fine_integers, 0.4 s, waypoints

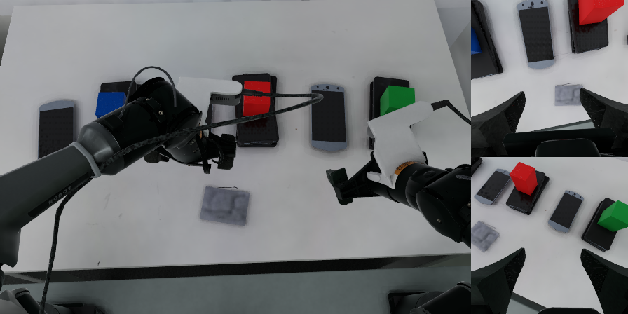R 229 -199 115, 52 20 -83, 37 -93 1, 93. L 256 69 109, 16 -4 -99, -13 -99 2, 93. Camera -13 11 728, 40 -2 -92, -2 -100 1
22949,-19882,11508,-28551,-5468,-8791,9277,25639,6943,10854,30910,-1986,2485,9268

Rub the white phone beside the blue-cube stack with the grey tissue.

22949,-19880,11507,-28551,-5468,-8791,9380,21827,3585,8666,31199,-2349,1726,9356
